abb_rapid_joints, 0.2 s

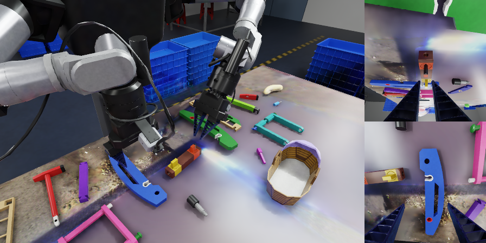R joints -61 -55 52 -118 -74 92 -20, 314 -140 106, 7 7 -100, 3 -100 -7, 81. L joints -81 70 -95 -112 102 29 -57, 333 73 78, 4 -50 -86, 99 13 -2, 23. Camera 720 -321 550, -61 51 -60, 64 77 0
T_ROB_R: MoveAbsJ [-61.3,-55.0,51.6,-117.9,-74.0,92.2,-20.0], vmax, fine, tool0;
T_ROB_R: g_MoveTo 81.0;
T_ROB_L: MoveAbsJ [-80.7,69.6,-95.0,-112.0,101.6,29.4,-56.8], vmax, fine, tool0;
T_ROB_L: g_MoveTo 23.3;

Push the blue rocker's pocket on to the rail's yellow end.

T_ROB_R: MoveAbsJ [-59.6,-53.3,55.8,-113.1,-72.0,92.3,-22.5], vmax, fine, tool0;
T_ROB_R: g_MoveTo 81.5;
T_ROB_L: MoveAbsJ [-81.0,69.8,-95.1,-112.3,101.5,29.5,-57.0], vmax, fine, tool0;
T_ROB_L: g_MoveTo 23.9;
